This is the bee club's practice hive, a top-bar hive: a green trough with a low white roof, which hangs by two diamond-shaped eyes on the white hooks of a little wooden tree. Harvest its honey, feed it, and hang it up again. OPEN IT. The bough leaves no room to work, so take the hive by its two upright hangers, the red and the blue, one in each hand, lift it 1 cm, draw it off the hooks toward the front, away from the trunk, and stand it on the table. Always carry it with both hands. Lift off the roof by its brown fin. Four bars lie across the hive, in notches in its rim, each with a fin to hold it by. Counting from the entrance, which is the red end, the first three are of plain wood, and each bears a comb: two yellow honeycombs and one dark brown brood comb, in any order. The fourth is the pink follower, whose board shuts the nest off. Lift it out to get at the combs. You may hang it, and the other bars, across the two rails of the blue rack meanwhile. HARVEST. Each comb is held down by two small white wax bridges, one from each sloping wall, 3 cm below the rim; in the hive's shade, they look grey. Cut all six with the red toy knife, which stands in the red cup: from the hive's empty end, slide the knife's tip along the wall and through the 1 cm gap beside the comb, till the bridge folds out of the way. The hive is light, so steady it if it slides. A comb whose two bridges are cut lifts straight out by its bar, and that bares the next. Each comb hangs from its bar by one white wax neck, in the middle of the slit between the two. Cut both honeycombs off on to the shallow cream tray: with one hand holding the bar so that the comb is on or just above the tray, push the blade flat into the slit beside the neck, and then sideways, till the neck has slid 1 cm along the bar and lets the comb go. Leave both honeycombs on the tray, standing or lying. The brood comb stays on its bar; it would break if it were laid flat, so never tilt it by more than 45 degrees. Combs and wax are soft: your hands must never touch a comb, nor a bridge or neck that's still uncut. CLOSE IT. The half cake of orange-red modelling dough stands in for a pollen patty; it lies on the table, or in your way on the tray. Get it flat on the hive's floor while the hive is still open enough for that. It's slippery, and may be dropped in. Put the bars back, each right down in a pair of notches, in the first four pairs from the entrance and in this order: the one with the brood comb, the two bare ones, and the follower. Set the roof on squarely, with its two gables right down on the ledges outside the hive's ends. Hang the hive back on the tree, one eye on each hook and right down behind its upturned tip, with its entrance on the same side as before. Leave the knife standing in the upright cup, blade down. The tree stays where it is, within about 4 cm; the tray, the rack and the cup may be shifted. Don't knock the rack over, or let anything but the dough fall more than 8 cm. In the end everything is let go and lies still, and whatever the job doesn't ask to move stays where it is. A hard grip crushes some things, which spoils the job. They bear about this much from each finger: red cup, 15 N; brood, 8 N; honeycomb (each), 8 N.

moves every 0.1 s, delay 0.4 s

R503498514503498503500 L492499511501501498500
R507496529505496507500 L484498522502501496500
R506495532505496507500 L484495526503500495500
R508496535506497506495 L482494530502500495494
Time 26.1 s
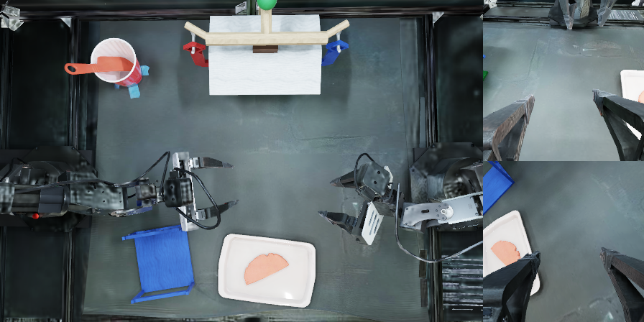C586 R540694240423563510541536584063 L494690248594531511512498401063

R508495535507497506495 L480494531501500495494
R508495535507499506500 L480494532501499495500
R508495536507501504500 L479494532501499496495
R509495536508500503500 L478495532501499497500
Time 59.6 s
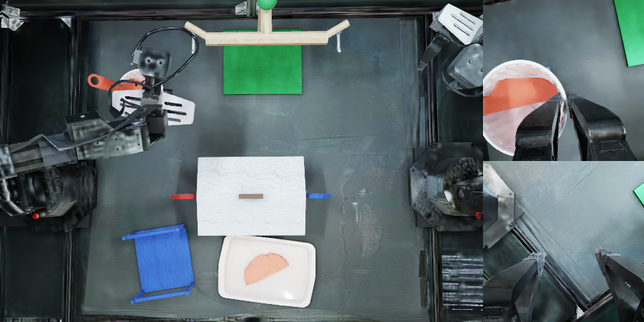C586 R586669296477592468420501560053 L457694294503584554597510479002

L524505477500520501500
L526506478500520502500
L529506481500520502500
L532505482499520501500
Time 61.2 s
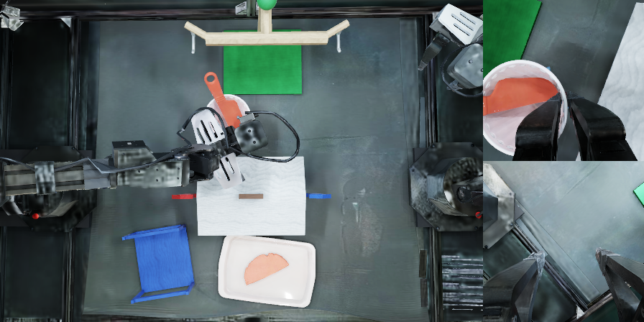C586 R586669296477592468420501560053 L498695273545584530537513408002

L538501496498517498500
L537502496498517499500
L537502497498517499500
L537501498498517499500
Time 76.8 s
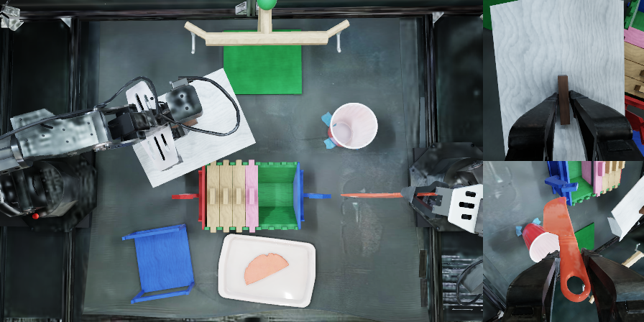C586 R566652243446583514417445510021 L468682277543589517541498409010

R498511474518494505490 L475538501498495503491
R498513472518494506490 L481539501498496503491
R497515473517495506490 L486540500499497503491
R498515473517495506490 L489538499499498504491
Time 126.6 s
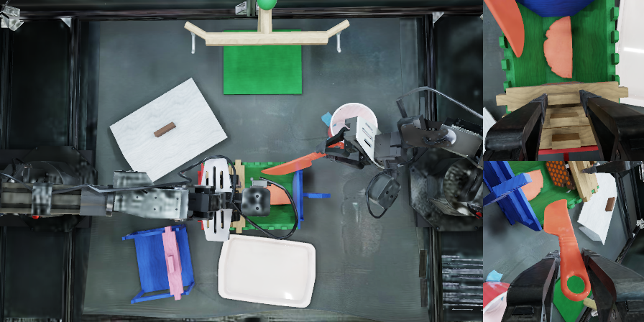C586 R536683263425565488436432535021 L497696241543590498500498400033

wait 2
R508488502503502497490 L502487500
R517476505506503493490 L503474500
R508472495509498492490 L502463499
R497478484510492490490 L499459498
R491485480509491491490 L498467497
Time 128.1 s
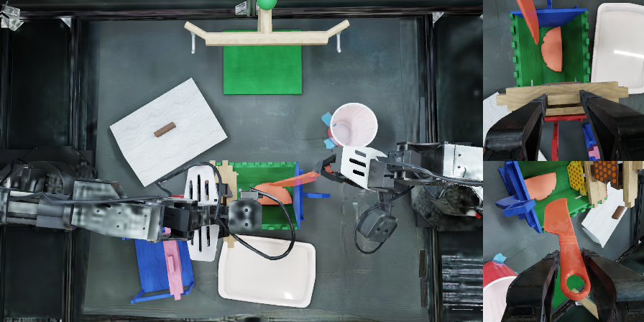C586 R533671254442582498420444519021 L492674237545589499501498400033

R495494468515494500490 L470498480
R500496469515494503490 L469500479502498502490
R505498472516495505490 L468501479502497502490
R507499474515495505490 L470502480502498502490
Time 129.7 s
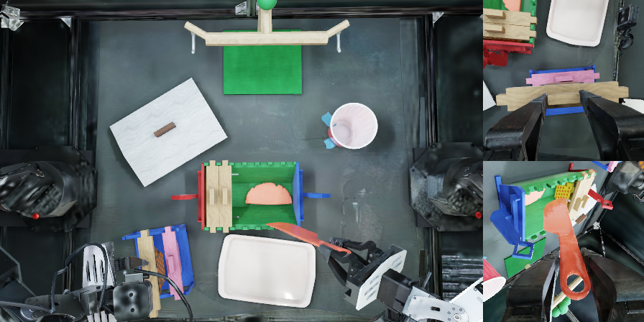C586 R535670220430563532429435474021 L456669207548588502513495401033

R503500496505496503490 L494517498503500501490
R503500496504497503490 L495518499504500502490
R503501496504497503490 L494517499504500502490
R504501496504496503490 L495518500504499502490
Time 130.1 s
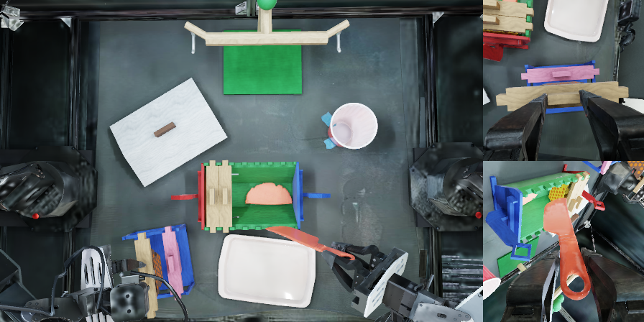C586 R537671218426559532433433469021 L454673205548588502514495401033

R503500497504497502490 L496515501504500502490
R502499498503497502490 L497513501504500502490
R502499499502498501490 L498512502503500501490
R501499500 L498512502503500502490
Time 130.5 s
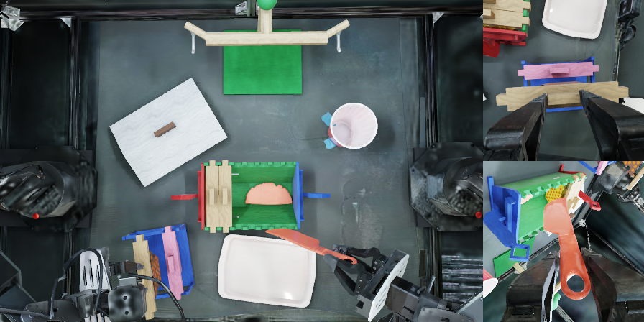C586 R537671217423556532436431466021 L452675204548588503514495401033

L499511503504500502490
L499510503504500502490
R501499499 L499508503503500501490
L499505501
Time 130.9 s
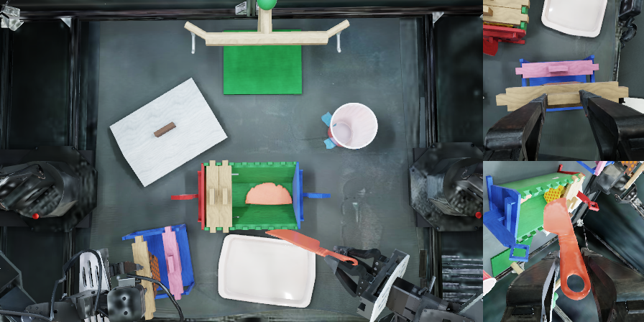C586 R538671217423555533436431465021 L452676204548588503514495401033

L500503500
hold
hold
hold
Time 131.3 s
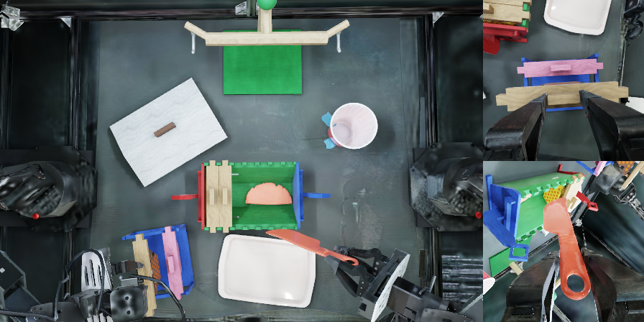C586 R538671217422554532437432463021 L451678204547588505515498401033

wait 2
L499511500499500501490
L498522500
L499532501
L500536501
L501536501
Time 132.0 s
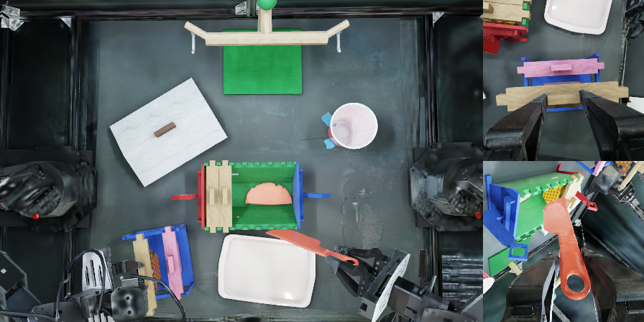C586 R538671217422554532437431463021 L451679204547588505514498401033

L501534501
L501526502
L500519502
L500510502
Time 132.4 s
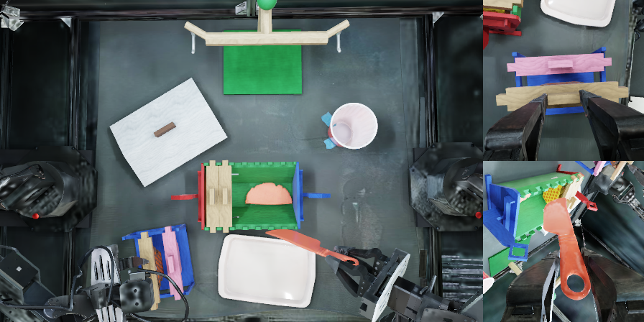C586 R538671217422554532437431463021 L451690204546589504514498401033

L501505503
L501501502
L501501503
L501501502500500501517
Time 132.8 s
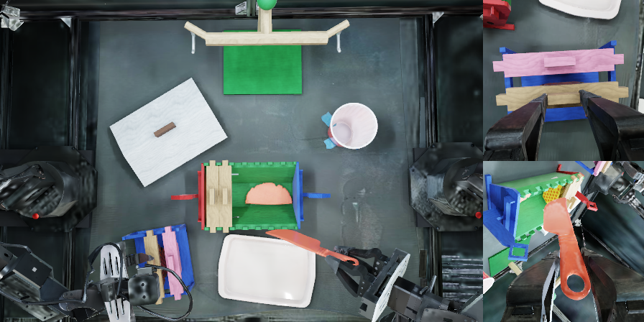C586 R538671217422554532437431463021 L451699203546589504514498401033

L501500502500499501517
L501501503500499501514
hold
hold
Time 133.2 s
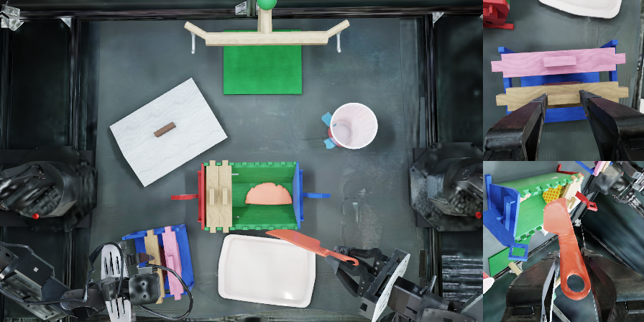C586 R538671217422554532437431463021 L451699203546589504514498401034

hold
hold
L502483502
L505466504
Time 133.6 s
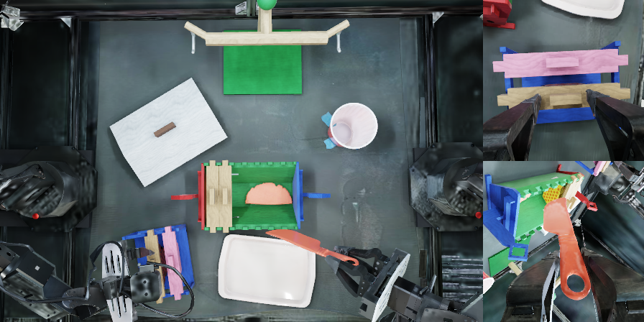C586 R538671217422554532437431463021 L451700204546589504515498401049

L516465512499501499500
L525472519499502499500
L529479523
L530483525498501500500
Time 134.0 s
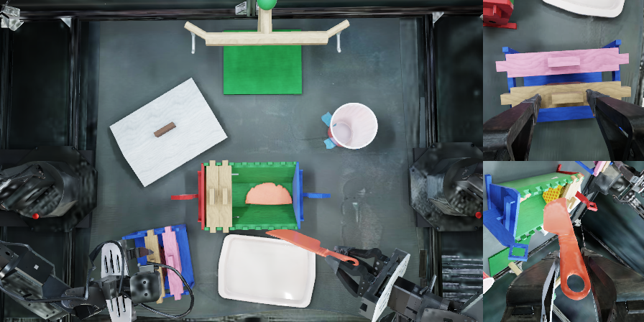C586 R538671217422554532437431463021 L451696205545589505513499401049

L532485524497502500500
L533488525497502499500
L533489524498502499500
L533488524498502499500
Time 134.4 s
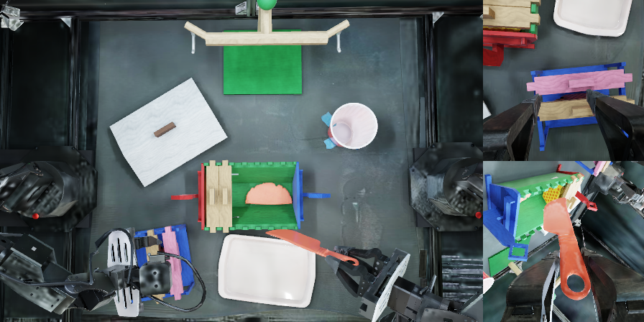C586 R538671217422554532437431463021 L458689213544590505510500401049

L533488524498502499500
L534492526498502499500
L533496524498502499500
L531498522
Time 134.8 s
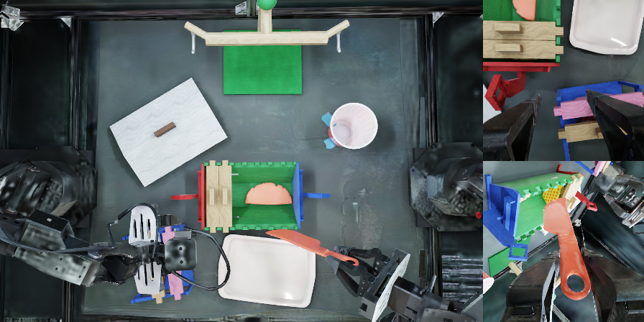C586 R538671217422554532437431463021 L468686223543590502506500400049

L524497515498501498500
L519501511
L517503508
L516504507499501498500
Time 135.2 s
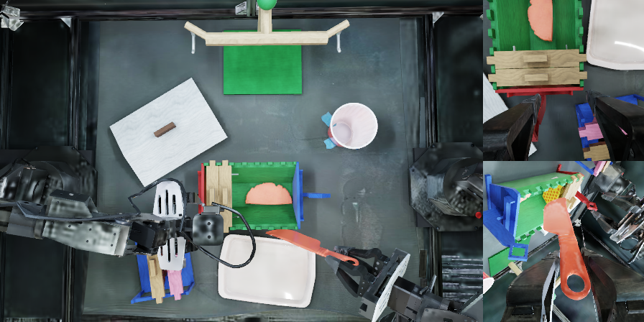C586 R538671217422554532437431463021 L480686234542591500503499400049

L514502506
L512500505
L512499504499500497500
L511498502499500497500
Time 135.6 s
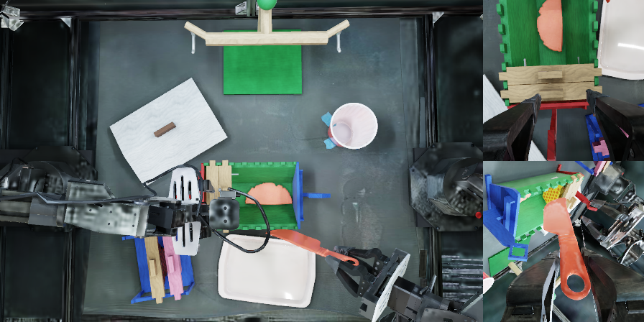C586 R538671217422554532437431463021 L484689238542591499501499400049

L510499503
L510498503
L510497502
L508495501
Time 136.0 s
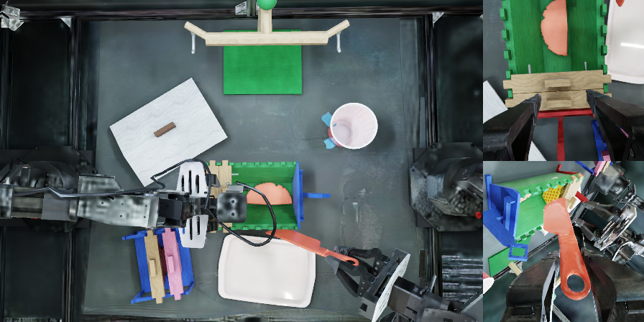C586 R538671217422554532437431463021 L486691240541591499500499400049

L507494499
L506494499
L506493499
L506493499
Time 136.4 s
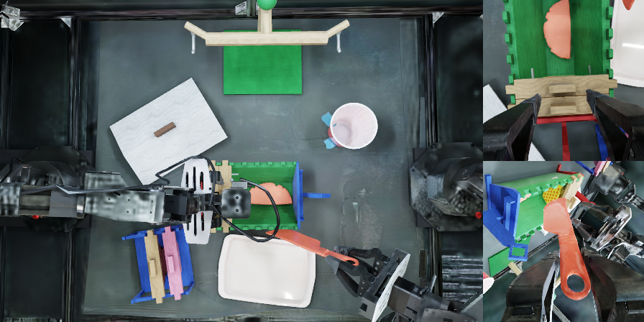C586 R538671217422554532437431463021 L488692241541591499500499400049

L506493499
L504494500
L502496500
L501498500
L501498500
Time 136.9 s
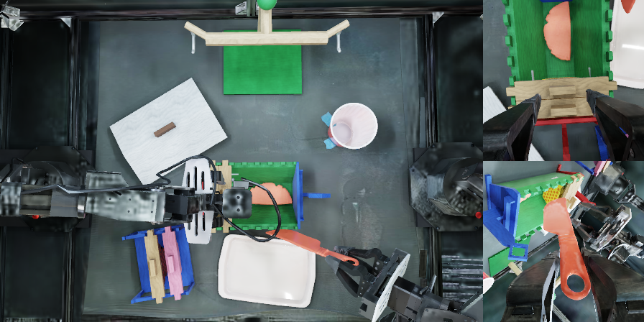C586 R538671217422554532437431463021 L488692241542591499500499400049

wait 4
R491510505 L500505500
R481520511501501500490 L500510499
R484518512 L499511500
R485518514 L496516500
R487519511 L495518500
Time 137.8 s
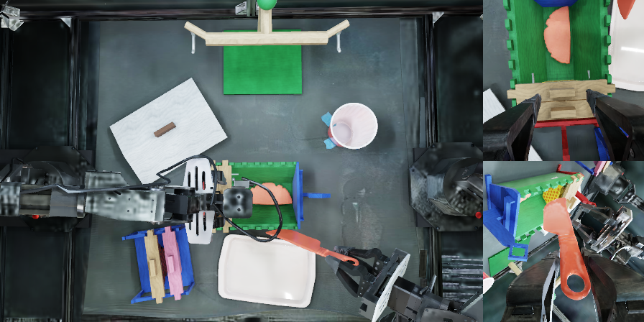C586 R538671216422554532438431463021 L489691241544590499501498400049

R486520512 L495518500500501503500
R488517512 L494517500500501503500
R491514509 L494517501
R494512509 L495517501
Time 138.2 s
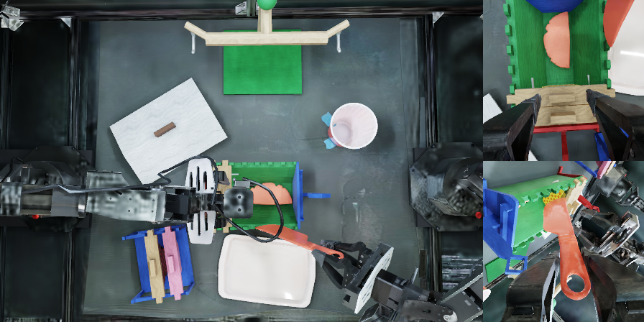C586 R532677219422553532438431462021 L491692241546589498500498400049

R496511508 L495515500
R497510508 L494514500
R497509508 L494514500
R497509508 L494515500
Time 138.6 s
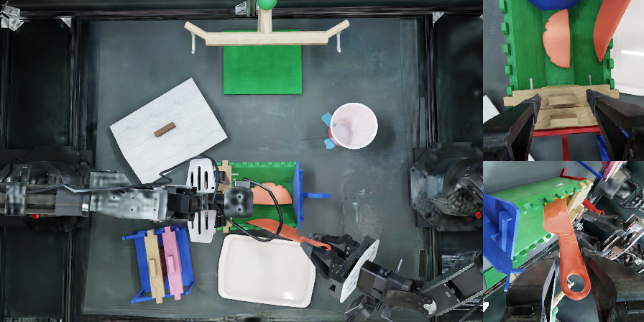C586 R528682221422553532438431462021 L491694241546589498500498400049

R497509507 L495514500
R498508507 L494513500
R499505505 L494511500
R500502505 L494510501
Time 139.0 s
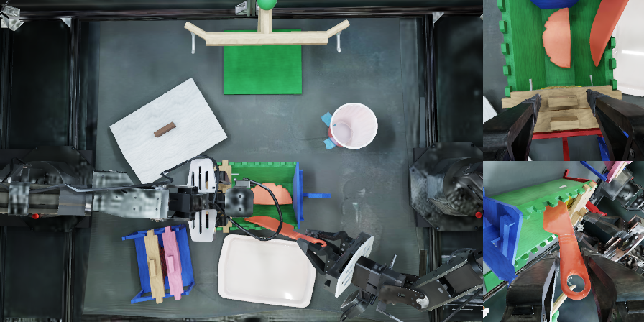C586 R526685222422553532438431462021 L491696241546589498500498400049

R501502505 L494510500
R501501505 L495509500
R501501505 L496507500
R500501503 L497504500
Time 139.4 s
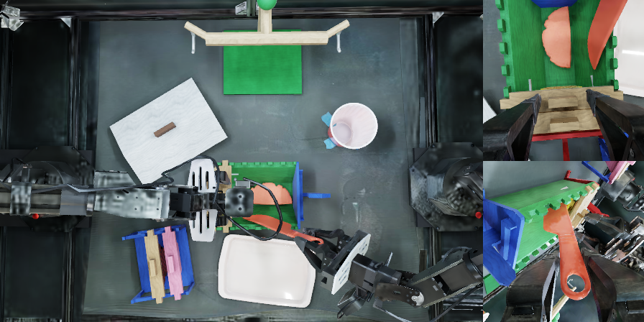C586 R526687223422553532438431462021 L491697241546589498500498400049

R500501502 L498503500500500501460
R500501502 L500501500500500500460
L500501500500500500465
L499501500500500500467
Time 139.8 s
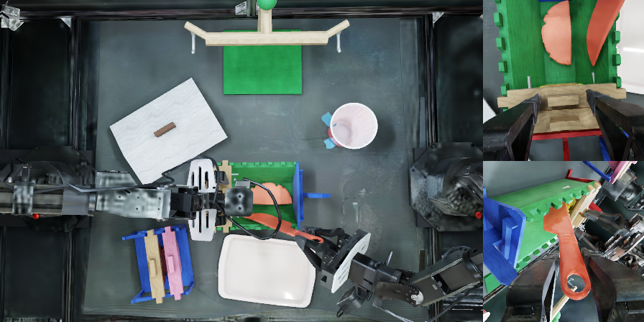C586 R526687224422553532437432462021 L490699241544590498500498400049

L500500500500500500467
L500500500500500500467
hold
hold
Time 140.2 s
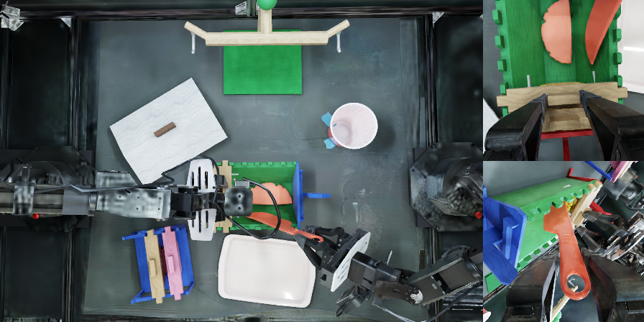C586 R526687224422554533437432463021 L489699241544590498500498400033

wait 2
R499502502
R497504503
R497504503
R496505503
R496505503500500501490
R496504503
R495504502
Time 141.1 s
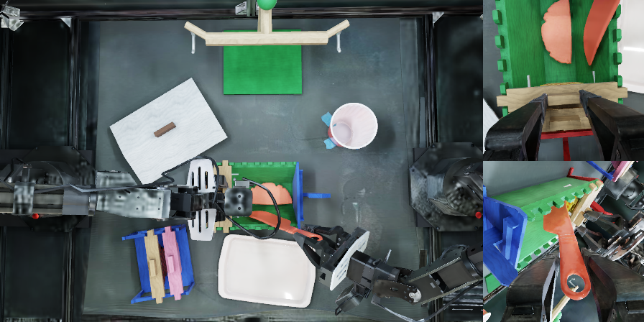C586 R525688225422553533437432463021 L489699241544590498500498400033

R494504500
R495502500
R493500498
R491499497
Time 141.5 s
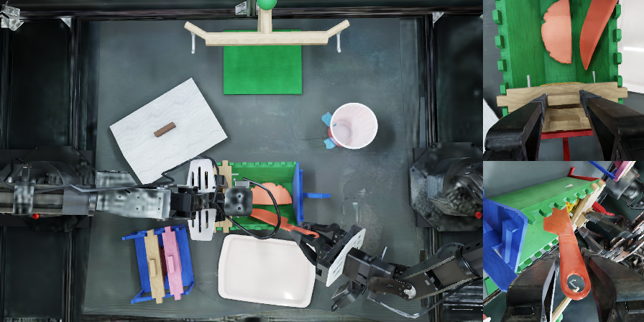C586 R524690226422553533438431463021 L489699241544590498500498400033

R492498496
R491496497499500502490
R490496497
R491495496
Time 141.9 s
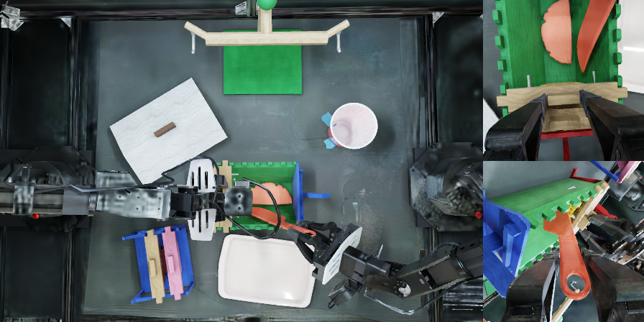C586 R523692226422553534437432462021 L489699241544590498500498400033

R491495496
R489495496499499502490
R491495497
R491496497
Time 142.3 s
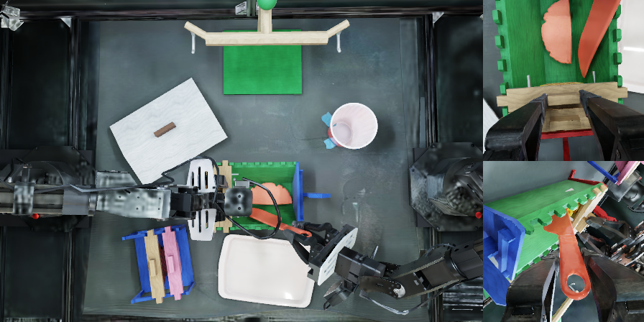C586 R521692226422553534437432462021 L489699241544590498500498400033

R490496496
R491495496
R490496497499500502490
R489496496
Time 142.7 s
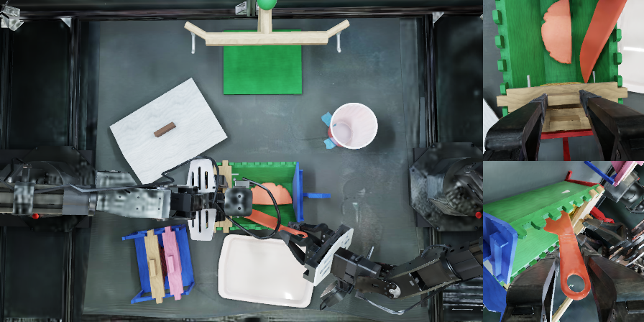C586 R519692225421552533438432461021 L489699241544590498500498400033

R491496497
R490496497
R489496497499499503490
R490495497499499503490
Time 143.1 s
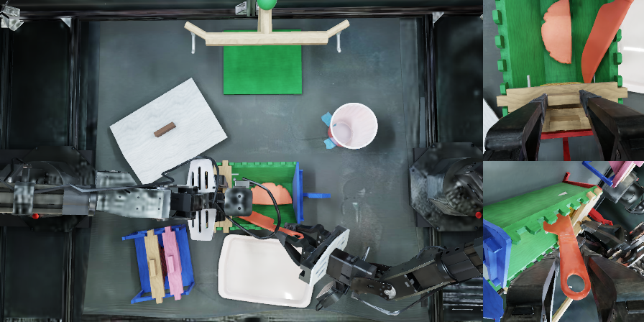C586 R517692225421552533438431462021 L489699241544590498500498400033

R490496496
R489496496
R491496497
R493495496
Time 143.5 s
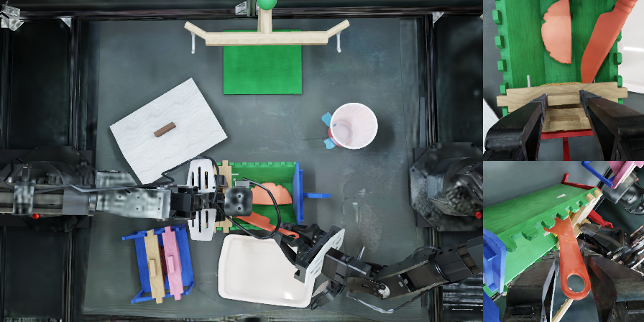C586 R514693225421551533439431462021 L489699241544590498500498400033

R495495496
R496494496
R497495497
R496494496
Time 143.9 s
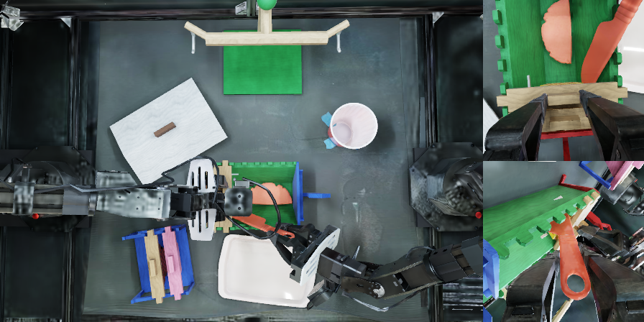C586 R513693225421551533439431461021 L489699241544590498500498400033

R497495497
R498497498
R499498499
hold
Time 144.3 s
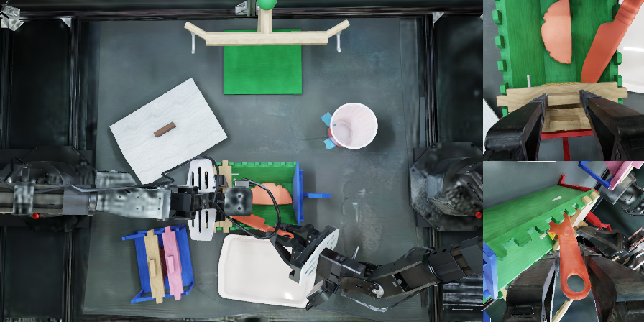C586 R512693225420551533439430462021 L489699241544590498500498400033

hold
hold
R509497500
R517497502499500498490
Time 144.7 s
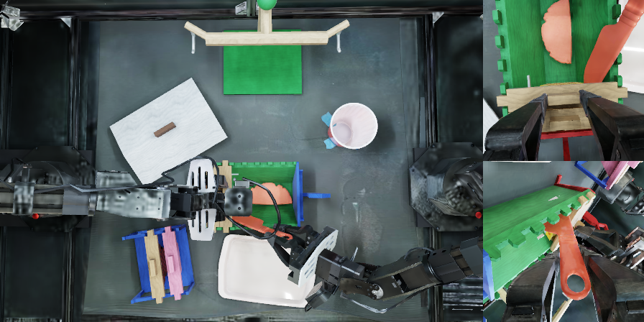C586 R512692224420550533440430462021 L489699241544590498500498400033

R524497502499500497490
R528498502500500496490
R527491501499501495490
R525483501498502493490
R516476508493504491490
R507471512487506489490
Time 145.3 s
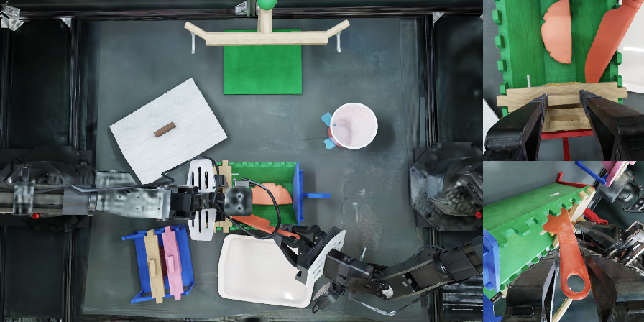C586 R517690224421552532439429464021 L489699241544590498500498400033

R500475523482507491490
R498481531479508493490
R497487535478507496490
R497491535478506497490
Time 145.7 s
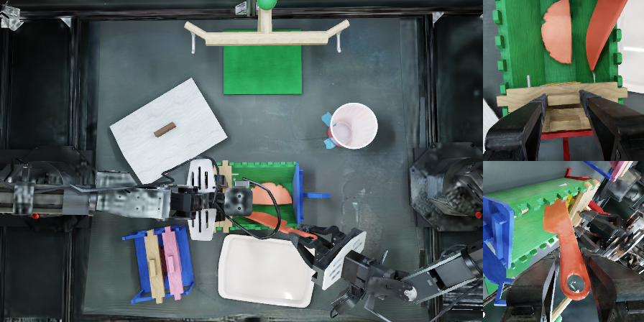C586 R523682226428562530431435469021 L489699241544590498500498400033

R497495535477506499490
R498498535477506500490
R500503534477506502490
R501507534476507503490
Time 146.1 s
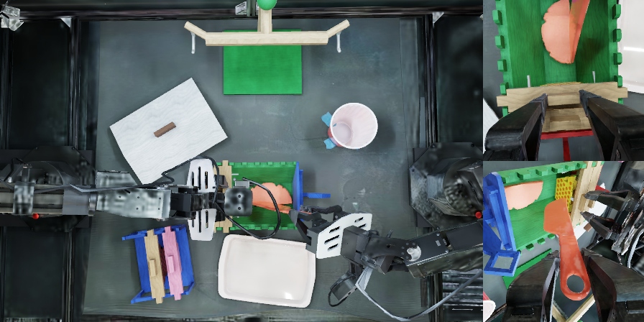C586 R523676238435574520424436489021 L489699241544590498500498400033

R504515530477508504490
R505519524480508504490
R504518516483506504490
R504519508487505504490
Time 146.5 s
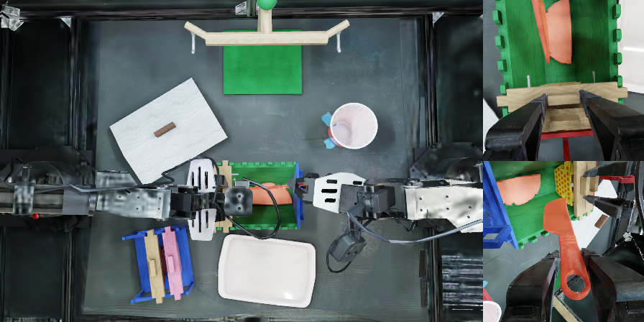C586 R522676251436576504424435508021 L489699241544590498500498400033

R504520504489505503490
R504520502491505502490
R504519502492504501490
R504517502493504501490
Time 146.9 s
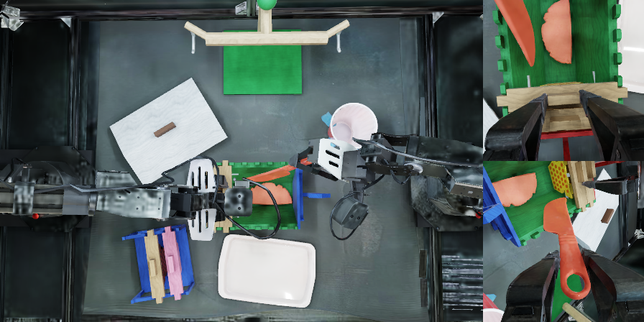C586 R523680258431572493429434524021 L489699241544590498500498400033

R504517502494504501490
R504516502494503501490
R504516502494503500490
R504514502494503499490
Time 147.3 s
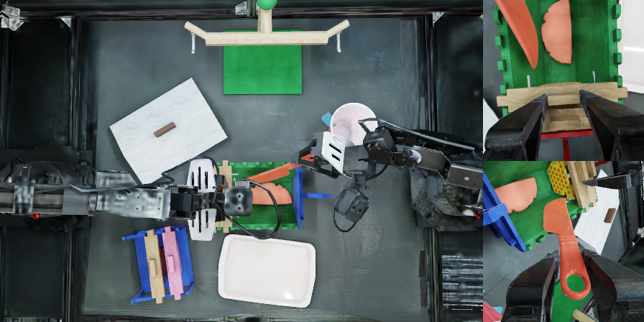C586 R524684259428569490432433529021 L489699241544590498500498400033

R503511501496503499490
R503510500497502498490
R503509500498501498490
R502509500
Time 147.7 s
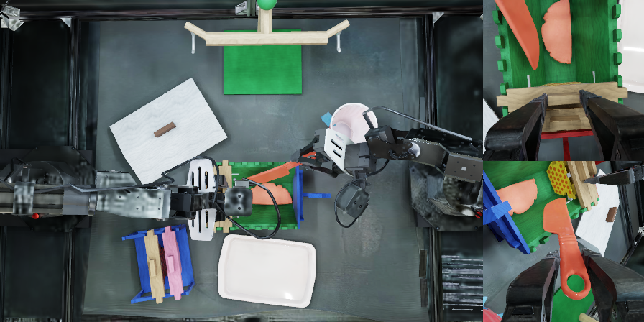C586 R524686259426566489434432533021 L489699241544590498500498400033

R502509500
R503507499
R502504499
R501502500
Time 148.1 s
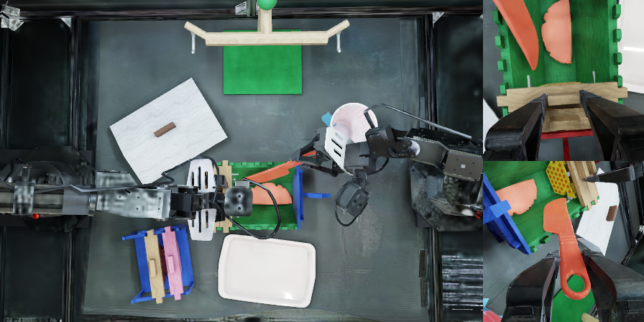C586 R524687259426566489435433535021 L489699241544590498500498400033

hold
hold
hold
hold
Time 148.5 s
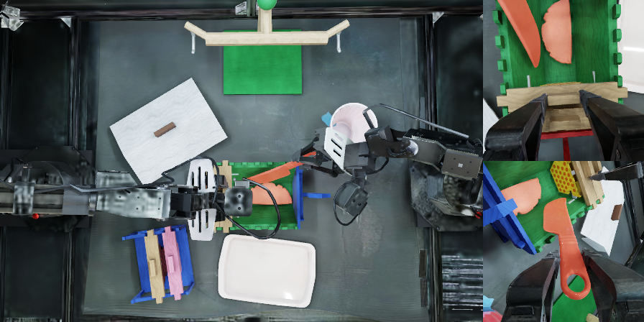C586 R525689259427567488434434536021 L489699241544590498500498400033

R498502500500501501490
R496505500501500503490
R496506499
R496505500500501502490
R494505500500501502490
R495504498
R494503497
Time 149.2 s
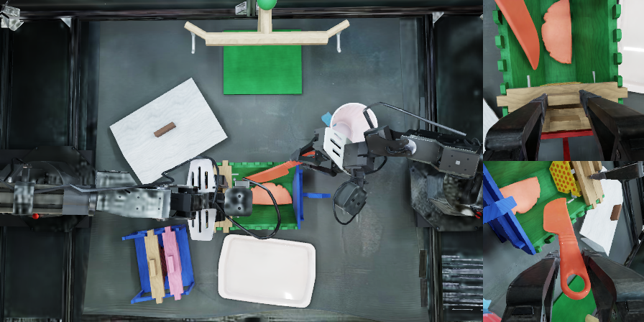C586 R524690260425565489435432535021 L489699241544590498500498400033

R493502497
R493501497
R491497499501500502490
R488495499
